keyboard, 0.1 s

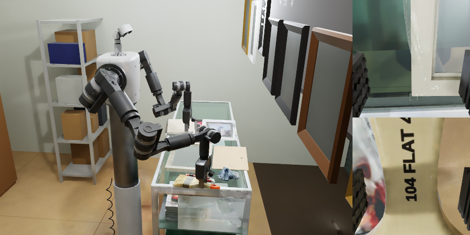R 135 851 1366, 0 100 0, -38 -1 -93, 49. L 69 756 1867, 0 100 0, -14 0 -99, 46. Camera 877, 0 34 94, 100 0 0

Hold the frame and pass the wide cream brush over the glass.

R> r13 w1 x1
